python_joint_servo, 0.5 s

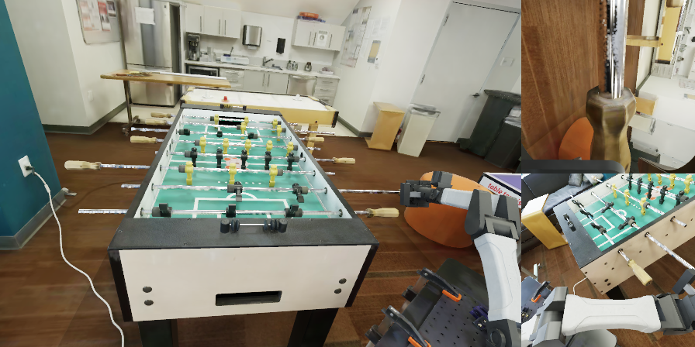R joints -56 153 127 -3 -14 -102, 408 -598 72, 68 -56 -47, 40 -25 88, 64. Camera 162 610 607, 64 -60 -47, -63 -76 11
arm.servo_j([-0.972, 2.666, 2.209, -0.048, -0.253, -1.775])
arm.gripper.move(0.064)

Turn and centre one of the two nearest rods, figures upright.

arm.servo_j([-0.975, 2.666, 2.209, -0.048, -0.253, -1.775])
arm.gripper.move(0.024)
